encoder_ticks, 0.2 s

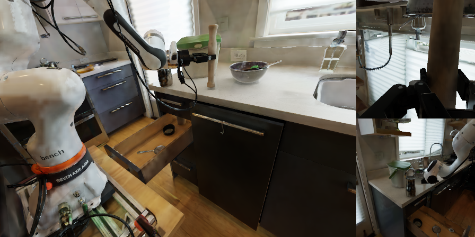R joints 47 21 -41 -123 -110 125 149, 693 -81 159, 70 -72 -6, 72 70 -1, 39. Camera -18 -499 312, 61 61 -51, 65 -75 -13
2584,2292,1579,654,798,3471,3738,39

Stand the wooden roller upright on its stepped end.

2595,2292,1576,643,779,3446,3768,0
